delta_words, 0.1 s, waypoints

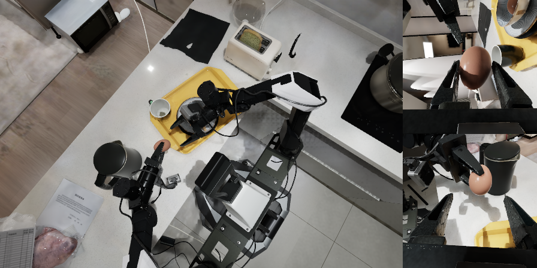R -79 664 144, -79 27 -55, -51 19 84, 70. L -137 684 105, 33 18 93, -6 98 -17, 44. Camera 911, 0 98 22, 100 0 0

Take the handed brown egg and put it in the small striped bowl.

R left 34 down 9 near 18 tipaway 0 open 1 L right 0 tipaway 0 close 7
